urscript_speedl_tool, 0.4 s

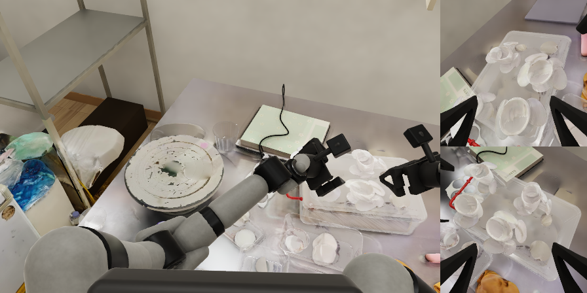R 419 652 561, -26 71 65, 93 -1 38, 90. L 274 679 606, 76 52 39, 30 25 -92, 88. Camera 906, -2 70 71, 100 3 0

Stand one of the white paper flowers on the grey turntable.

speedl(in_tool([0.000, 0.000, 0.000, 0.00, 0.00, 0.00]), a=5) # right
rq_move(1) # right
speedl(in_tool([-0.080, -0.028, 0.000, 0.22, -0.26, -0.75]), a=5) # left
rq_move(2) # left
